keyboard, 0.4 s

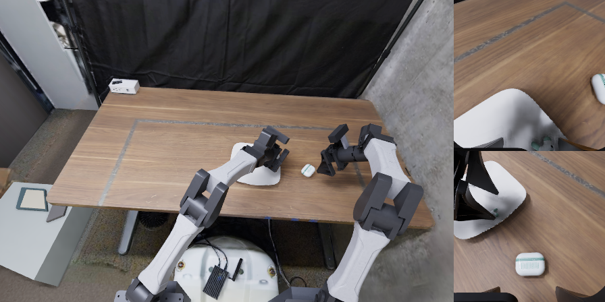R 408 736 517, -52 73 44, 70 6 71, 74. L 210 794 579, 55 62 56, 72 -1 -69, 73. Camera 826, 3 78 62, 100 -3 0

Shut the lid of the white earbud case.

R> d1 r2 s1 x1
